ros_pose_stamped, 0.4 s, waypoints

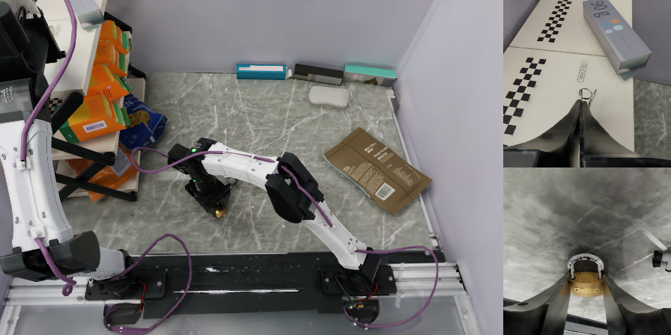R 218 77 13, -1 -3 -100, 66 -75 2, 37. L 374 394 494, 97 22 -13, 23 -97 -1, 1. Camera -202 26 943, 51 -5 -86, -3 -100 4
right_pose: {position: {x: 0.2185, y: 0.0770, z: 0.0129}, orientation: {x: 0.935, y: 0.355, z: -0.008, w: 0.013}}
right_gripper: {position: 0.0366}
left_pose: {position: {x: 0.3741, y: 0.3945, z: 0.4941}, orientation: {x: -0.746, y: -0.082, z: -0.657, w: 0.078}}
left_gripper: {position: 0.0013}

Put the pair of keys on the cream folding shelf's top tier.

right_pose: {position: {x: 0.2205, y: 0.0769, z: 0.0129}, orientation: {x: 0.935, y: 0.353, z: -0.008, w: 0.010}}
right_gripper: {position: 0.0000}
left_pose: {position: {x: 0.3762, y: 0.3984, z: 0.4741}, orientation: {x: -0.765, y: -0.090, z: -0.632, w: 0.080}}
left_gripper: {position: 0.0000}
